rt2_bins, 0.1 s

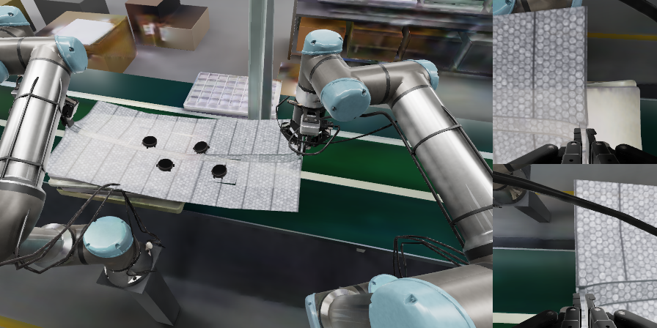R 286 -109 384, 0 0 -100, -4 100 0, 8. L 251 596 383, 0 0 -100, -5 100 0, 8. Camera -295 -83 978, 64 14 -76, 22 -98 0

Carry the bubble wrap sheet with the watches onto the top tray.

0 127 132 128 128 128 127 254 129 132 128 128 129 127 255
